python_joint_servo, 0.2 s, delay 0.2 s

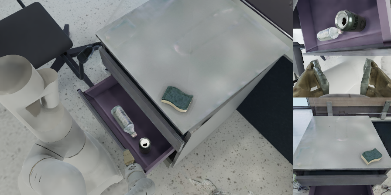R joints -63 33 41 122 33 41 -38, 170 -226 -287, 24 63 -74, -17 -72 -67, 92. Camera 72 -465 947, 26 33 -91, 78 -63 0
arm.servo_j([-1.099, 0.582, 0.721, 2.128, 0.581, 0.716, -0.668])
arm.gripper.move(0.092)

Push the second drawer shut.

arm.servo_j([-1.242, 0.746, 0.773, 2.184, 0.460, 0.465, -0.917])
